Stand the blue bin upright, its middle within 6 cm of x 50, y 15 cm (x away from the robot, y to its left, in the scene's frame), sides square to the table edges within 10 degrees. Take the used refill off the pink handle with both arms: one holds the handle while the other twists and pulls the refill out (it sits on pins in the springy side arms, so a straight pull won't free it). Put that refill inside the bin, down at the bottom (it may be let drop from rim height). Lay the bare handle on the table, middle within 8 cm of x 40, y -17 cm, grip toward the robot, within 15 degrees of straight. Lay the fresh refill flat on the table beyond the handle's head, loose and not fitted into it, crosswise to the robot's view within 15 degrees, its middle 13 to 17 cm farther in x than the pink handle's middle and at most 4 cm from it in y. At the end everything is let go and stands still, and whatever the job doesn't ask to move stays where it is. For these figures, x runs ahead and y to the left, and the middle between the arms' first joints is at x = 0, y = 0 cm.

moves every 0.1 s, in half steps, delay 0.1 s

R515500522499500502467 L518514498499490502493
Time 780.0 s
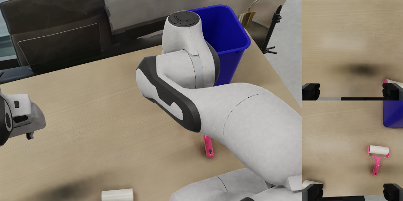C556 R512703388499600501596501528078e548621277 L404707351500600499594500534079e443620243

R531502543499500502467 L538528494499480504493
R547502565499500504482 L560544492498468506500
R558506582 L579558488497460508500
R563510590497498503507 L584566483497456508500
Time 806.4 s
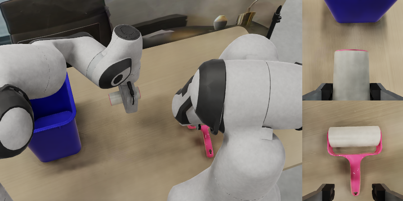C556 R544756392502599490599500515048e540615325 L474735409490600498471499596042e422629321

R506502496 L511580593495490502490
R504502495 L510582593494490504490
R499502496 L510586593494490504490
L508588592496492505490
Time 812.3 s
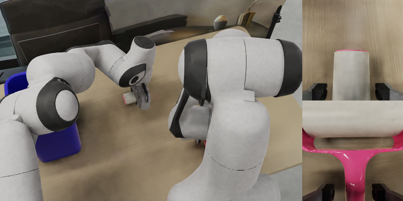C556 R545773389502600492599499516048e536622345 L481774436487599495467501595060e430667350

R502516511497496501460
R502516511497496501467
R502516511497496501478
R502516511497496501478
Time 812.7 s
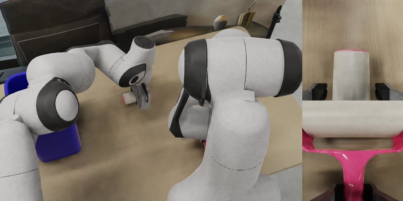C556 R545773389502600492599499516022e536622345 L481774436487599495467501595060e430667350

R503516510497496501478
R503516510
R503516510
R503516510
R503516510
R503516510
R503516510
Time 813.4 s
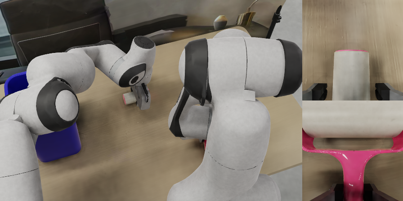C556 R545773389501600492599500516022e537622345 L481774436487599495467501595060e430667350

R502516505
R501516503
R503516499
R503516499
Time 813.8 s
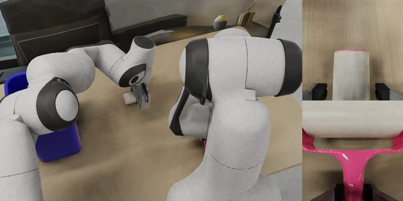C556 R545773390501600493599500517022e537622346 L481774436487599495467501595060e430667350

R503516499
R503516499 L501468498
R503516499 L501438498
R503516499 L501440498
R503516499 L498424489501506496508
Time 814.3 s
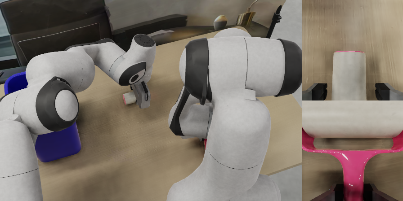C556 R545773390501600493599500517022e537622346 L480771437486599496467499595060e430665350

R503516499 L495416477500510494508
R503516499 L492418468501514492507
R501486498 L483412453505526487500
R501456498 L474410442510536484500
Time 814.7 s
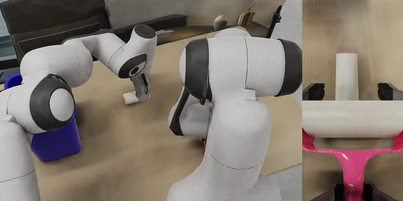C556 R545773390501600493599500517022e537622345 L481760438486599500471496596067e429658346

R485422501501486504490 L468412434513544481500
R467390503505476510490 L463416425516548480500
R443386505511466517490 L460418420517550481500
R430392499513458522490 L461420418517552481500
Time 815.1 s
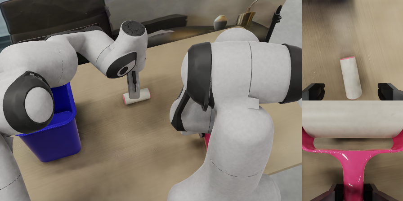C556 R544766392500600492597502524022e538619339 L477747434494599510490490599067e422646338

R423406490515454524490 L464420417519552481500
R419420484514452526490 L463420419521550482500
R419428484514452526490 L464420422521550484500
R420430486514450526490 L464422423522550485500
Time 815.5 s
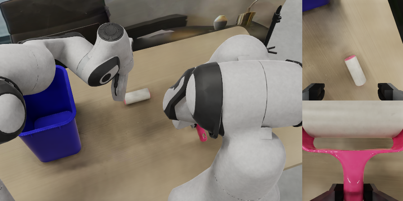C556 R534754395491600498589509545022e539615324 L473735426508598520512479597067e414635325

R422430487513450528490 L465422426522550487500
R424430488513450528490 L464424428522550485500
R423430490513452528490 L465424432524548485500
R422430492513452528490 L466424435524548485500e432480397
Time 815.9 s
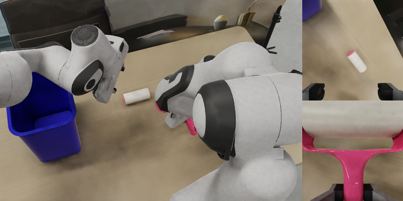C556 R524747395480598501573514566022e541614316 L468723417521594526533468589067e406627312

R422430493513450530490 L466424439525548483500e413500403
R421428495513450530490 L472420441526550480500
R420428497513450530490 L477416445526552475500
R422430498513450530490 L479408446525552471500
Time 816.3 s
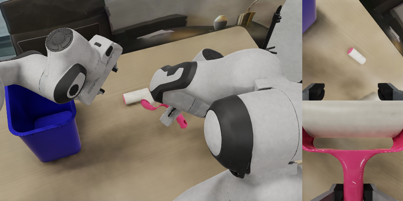C556 R514739396469595501553516583022e544614310 L463713409530591529551459575067e396626299

R420430497513450530490 L477404445525552471500
R423432496511450529490 L476398443527554471500
R423432496511450529490 L474396442527554471500
R423432496511450529490 L475394440529554472500
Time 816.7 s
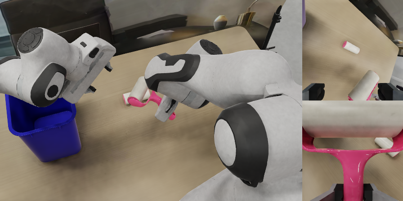C556 R503730397458591498529515594022e547614308 L459703402544585528563448558067e380634289

R425432497511450529490 L474396442529552472500
R425432497511450529490 L474398442529550472500
R427434497511450529490 L477414451525540477500
R433438497510454527490 L480428461522532480500e447576458
